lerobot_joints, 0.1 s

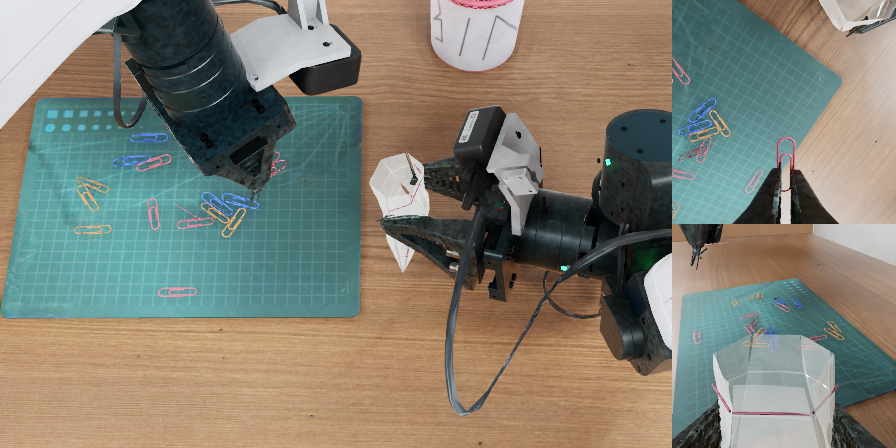R joints 13 123 40 63 -56 -15, 368 -15 70, 32 93 -19, 94 -33 -2, 48. L joints -18 113 97 -73 13 39, 355 97 134, -5 -23 -97, -82 -55 17, 7. Camera -22 7 715, 50 5 -87, 4 -100 -3
{"right_j1.pos": 13.3, "right_j2.pos": 122.8, "right_j3.pos": 40.2, "right_j4.pos": 63.3, "right_j5.pos": -56.0, "right_j6.pos": -14.9, "right_grip.pos": 52, "left_j1.pos": -17.9, "left_j2.pos": 112.9, "left_j3.pos": 97.5, "left_j4.pos": -72.6, "left_j5.pos": 13.4, "left_j6.pos": 38.6, "left_grip.pos": 7}

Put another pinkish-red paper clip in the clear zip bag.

{"right_j1.pos": 13.3, "right_j2.pos": 122.8, "right_j3.pos": 40.2, "right_j4.pos": 63.3, "right_j5.pos": -56.0, "right_j6.pos": -14.9, "right_grip.pos": 46, "left_j1.pos": -19.9, "left_j2.pos": 114.2, "left_j3.pos": 102.2, "left_j4.pos": -73.4, "left_j5.pos": 18.8, "left_j6.pos": 21.6, "left_grip.pos": 3}
